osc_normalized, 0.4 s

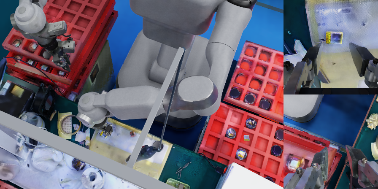R 300 -324 154, 0 25 -97, 86 49 13, 31. L 472 -96 44, 0 0 -100, 6 100 0, 43. Camera 736 191 1313, -35 -15 -92, -40 92 0

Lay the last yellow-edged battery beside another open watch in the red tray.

[0.000, 0.000, 0.000, 0.000, 0.000, 0.000, 0.28, -0.014, -0.006, -0.095, -0.002, -0.003, -0.053, 0.01]
